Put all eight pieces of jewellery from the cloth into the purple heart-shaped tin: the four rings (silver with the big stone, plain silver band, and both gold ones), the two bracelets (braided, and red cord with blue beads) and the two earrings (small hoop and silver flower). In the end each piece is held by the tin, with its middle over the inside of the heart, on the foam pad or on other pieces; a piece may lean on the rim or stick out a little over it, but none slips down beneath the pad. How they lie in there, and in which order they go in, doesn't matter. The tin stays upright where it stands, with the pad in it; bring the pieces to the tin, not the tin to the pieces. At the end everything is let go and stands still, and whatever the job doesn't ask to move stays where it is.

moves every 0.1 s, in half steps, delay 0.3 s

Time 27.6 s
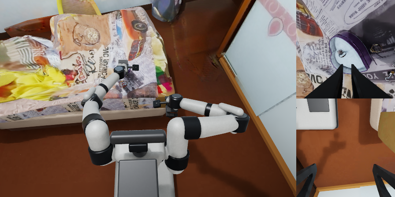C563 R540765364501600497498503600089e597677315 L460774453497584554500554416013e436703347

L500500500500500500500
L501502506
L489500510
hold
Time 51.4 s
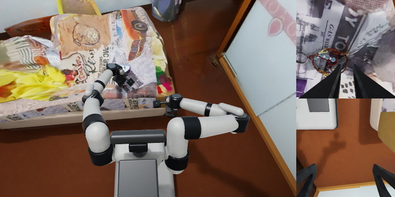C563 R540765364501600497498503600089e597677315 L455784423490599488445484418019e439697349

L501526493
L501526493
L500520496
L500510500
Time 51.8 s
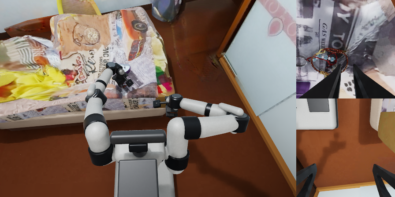C563 R540765364501600497498503600089e597677315 L454786423488598487438482424019e442698350

L500506500
L502504499500500500481
L500504500500500500481
L499504498500500500494
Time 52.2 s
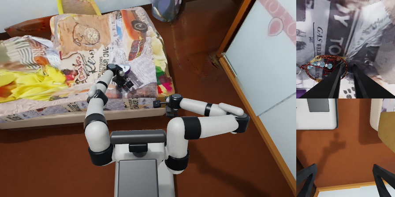C563 R540765364501600497498503600089e597677315 L454788422488598487437482424019e443699350

L499504498
hold
hold
L499494498
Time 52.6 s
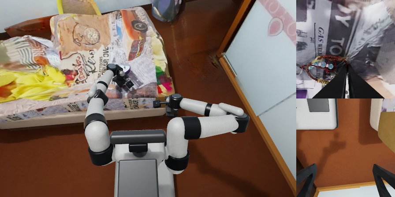C563 R540765364501600497498503600089e597677315 L454788422488598487437482424003e443699350

L499484498
L498468501
L494456505
L494438510e485458497
L496430509e482454496
L496450509
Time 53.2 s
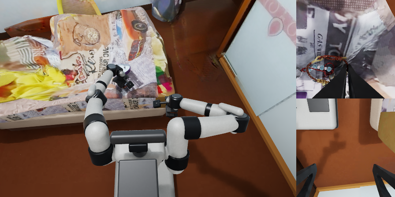C563 R540765364501600497498503600089e597677315 L455786421489598485437482425003e441697349

L493474508
L494494501
L497496499
L497496499
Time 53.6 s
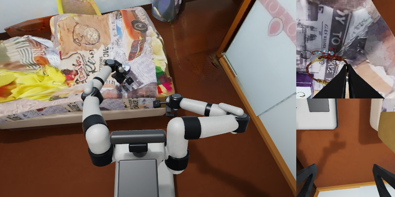C563 R540765364501600497498503600089e597677315 L455777422489599487437483424003e439691349

L497496499
hold
hold
hold
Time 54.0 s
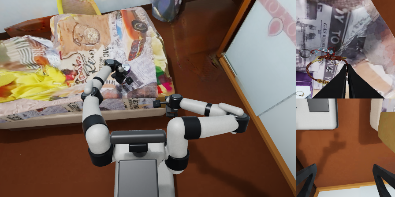C563 R540765364501600497498503600089e597677315 L454777422488598487437482424003e439691349

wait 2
L501492515510488497498
L503486532519476493498
L501482546525472492498
L499482550526472493498
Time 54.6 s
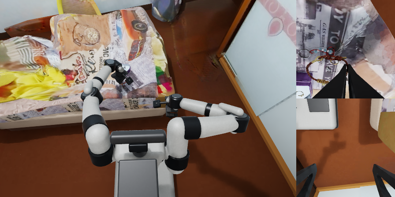C563 R540765364501600497498503600089e597677315 L455777422489599488440483422003e438691348

L504490547525474492498
L508492546525474492498
L506496546525472492498
L506500546525474492498
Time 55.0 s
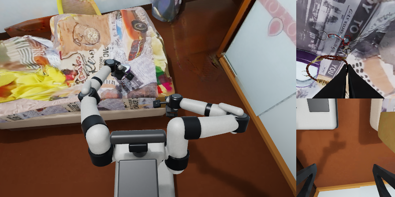C563 R540765364501600497498503600089e597677315 L455774432495600503457501410003e436690348

L509504545524474490498
L517504545524472490498
L517504547524472490498
L517510545524474490498
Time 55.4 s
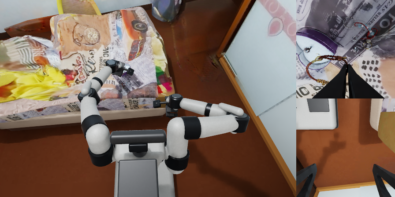C563 R540765364501600497498503600089e597677315 L454773441497598520476519405003e436692348

L508518543523474493498
L508522537520478494498
L513516525512486494498e525526505
L513518516507494496498e525520505
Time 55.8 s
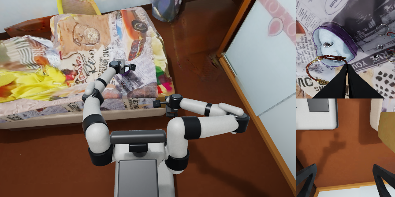C563 R540765364501600497498503600089e597677315 L456774450498593536497536407003e440696349

L506520512
L507522510
L513518507
L513514504
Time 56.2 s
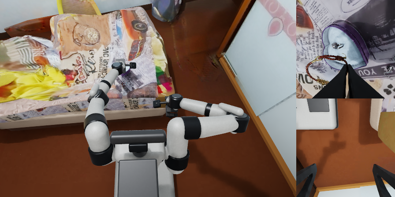C563 R540765364501600497498503600089e597677315 L456777454497591541505541409003e445700350

L512514505
L506514504
L507516501
L509518500
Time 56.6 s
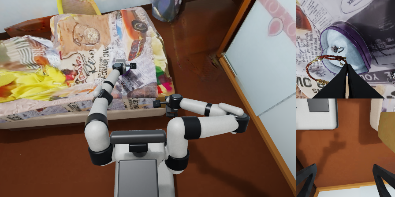C563 R540765364501600497498503600089e597677315 L456779456497591542504542410003e449701351

L509512500
L513508498499504498516
L513500500499504498516
L510498502500502500513
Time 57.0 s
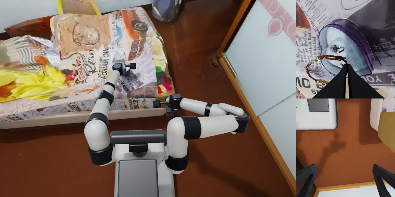C563 R540765364501600497498503600089e597677315 L455782456496591541505541409003e450704351

L508498503
L508498503
L506500499
L502502499
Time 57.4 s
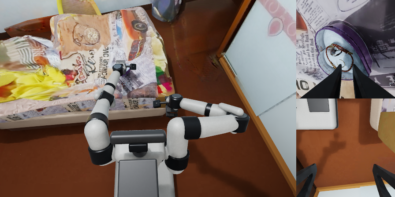C563 R540765364501600497498503600089e597677315 L456782456496591541504541409018e451705351

hold
hold
hold
hold
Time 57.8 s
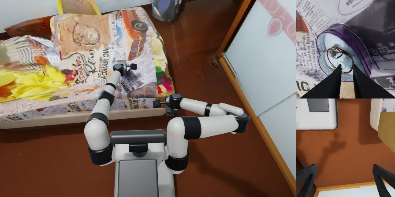C563 R540765364501600497498503600089e597677315 L456782456497591541504541409018e451705351

L501490502
L500480504
L497468508
L493458513
L490460489492492497500
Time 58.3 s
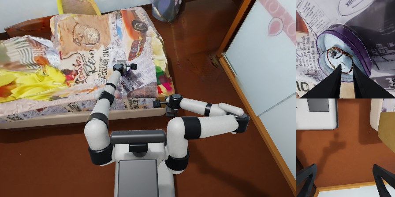C563 R540765364501600497498503600089e597677315 L458782456498591541503541409018e451703352

L487464466485482497500
L485468458482478496500
L486472460483476493500e457480491
L487490453478474493500e453500491
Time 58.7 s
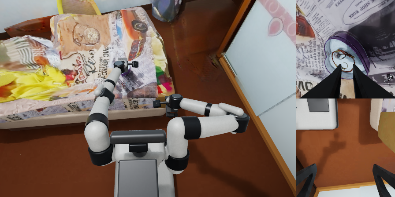C563 R540765364501600497498503600089e597677315 L461776452500594534508534406018e450697352

L493506447477476489500
L496520444475476490500
L499518446476476492500
L500510469487486496500
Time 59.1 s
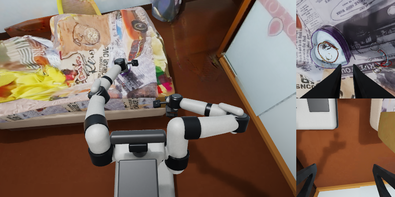C563 R540765364501600497498503600089e597677315 L461773443502598520525519405018e446693351

L501514475488490495500
L499520471484486495500
L500522469484484495500
L503512483491490496500
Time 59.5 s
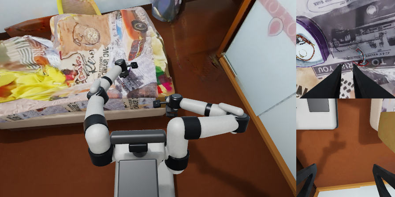C563 R540765364501600497498503600089e597677315 L462776436505600509536506407018e445693350

L506510490494492496500
L505512493494492496500
L501516488492492497500
L499514489492492497500
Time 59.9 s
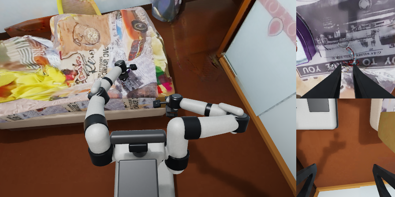C563 R540765364501600497498503600089e597677315 L462779431508600501543498410018e447694351

L499510494495494498500
L502510495495496498500
L502510495495496498500
L502510495495496498500
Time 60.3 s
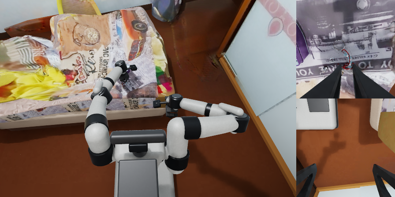C563 R540765364501600497498503600089e597677315 L462782429510599496547492412018e450695351

L502508495
L501504497
hold
hold
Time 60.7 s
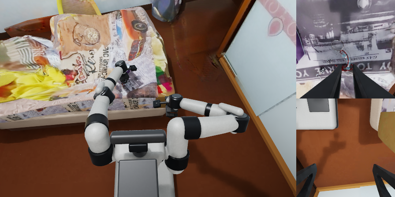C563 R540765364501600497498503600089e597677315 L463784429511599494549489414018e452695352

hold
L496502497
hold
hold
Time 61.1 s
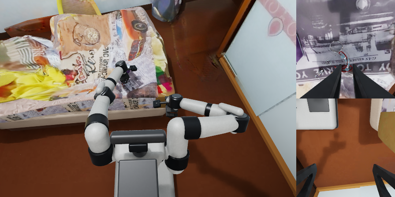C563 R540765364501600497498503600089e597677315 L463784428511599493549489414018e452696352

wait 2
L502514499498492501500
L502528499498486501500
L509532491497490499500
L514528488
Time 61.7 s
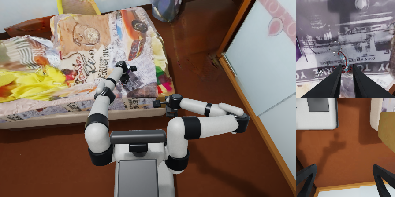C563 R540765364501600497498503600089e597677315 L462784429510599494551490414018e453696352

L505512497
hold
L501504497498500501487
L501504497498500501487
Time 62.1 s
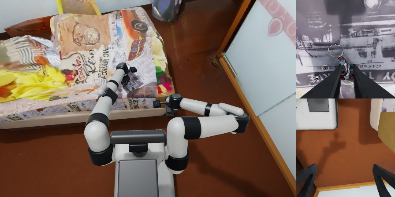C563 R540765364501600497498503600089e597677315 L463789428511599493555488417018e455699352

L501504497
L501504497
hold
hold
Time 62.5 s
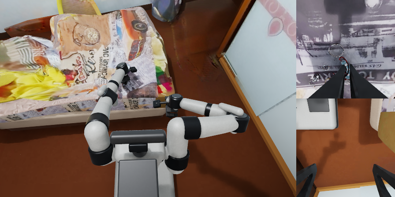C563 R540765364501600497498503600089e597677315 L463789428511599493555488417007e455700352

L501494497
L501486497
L501468502
L494456505
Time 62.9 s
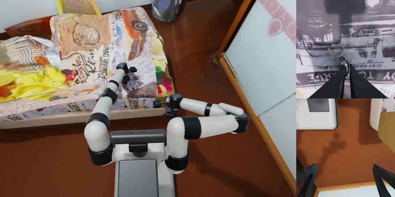C563 R540765364501600497498503600089e597677315 L463789428511599493554488417007e455699352

L491442509
L487436509e470464495
L485456510e469482496
L487480505
